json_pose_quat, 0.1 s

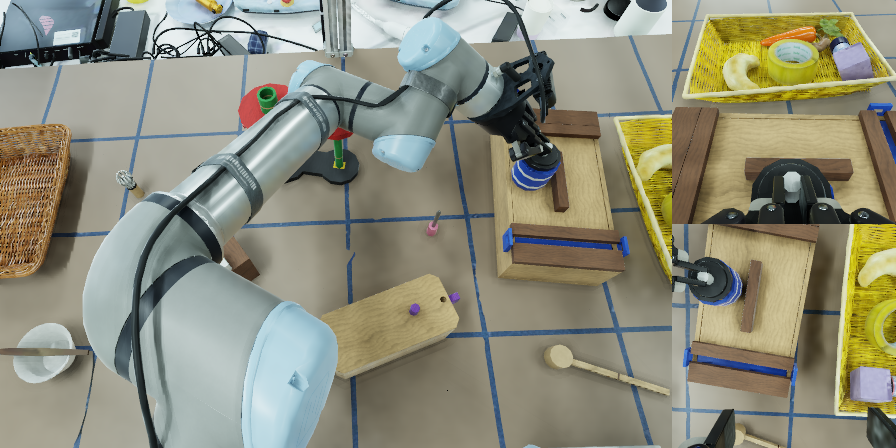R 487 -471 340, 0 0 -100, 6 -100 0, 88. L 594 -340 183, -10 -74 -67, -99 12 1, 14. Camera 174 -3 817, 41 3 -91, -3 -100 -4
{"right": {"position": [0.487, -0.471, 0.340], "rotation": [0.000, 1.000, 0.030, 0.000], "gripper": 0.088}, "left": {"position": [0.594, -0.340, 0.183], "rotation": [0.310, 0.607, -0.682, 0.266], "gripper": 0.014}}

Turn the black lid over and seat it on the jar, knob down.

{"left": {"position": [0.584, -0.312, 0.233], "rotation": [0.352, 0.635, -0.644, 0.243], "gripper": 0.000}}
